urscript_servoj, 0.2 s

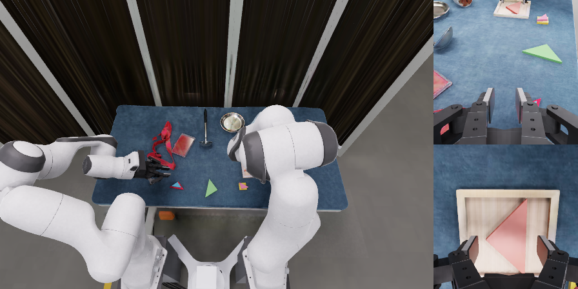R joints 38 11 -31 -154 19 163 30, 406 -230 35, 0 0 -100, -100 -8 0, 63. L joints 81 47 -46 -142 147 213 -78, 325 184 101, 21 -79 -58, -97 -25 -1, 24. Camera -169 -37 1127, 53 -1 -85, 1 -100 1
servoj([0.6612, 0.1977, -0.5380, -2.6856, 0.3240, 2.8392, 0.5227]) # right
rq_move(66) # right
servoj([1.4186, 0.8132, -0.8002, -2.4699, 2.5653, 3.7147, -1.3646]) # left
rq_move(182) # left

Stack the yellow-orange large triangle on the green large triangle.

servoj([0.6600, 0.1967, -0.5353, -2.6865, 0.3238, 2.8402, 0.5258]) # right
